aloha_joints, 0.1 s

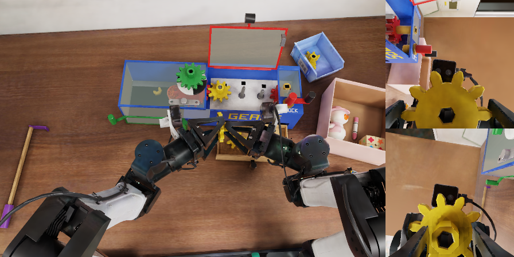R joints 9 94 17 83 -55 87, 299 -65 199, 44 89 6, 13 0 -99, 38. L joints -35 93 26 66 25 -89, 301 -40 203, 52 -85 -2, 2 -1 100, 69. Camera 28 23 885, 37 -1 -93, -5 -100 -1
[-0.604, 1.615, 0.447, 1.148, 0.429, -1.558, 0.69, 0.151, 1.649, 0.292, 1.454, -0.958, 1.525, 0.38]

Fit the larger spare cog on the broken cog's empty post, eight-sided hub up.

[-0.604, 1.615, 0.447, 1.148, 0.429, -1.558, 0.56, 0.151, 1.652, 0.299, 1.471, -0.954, 1.526, 0.38]
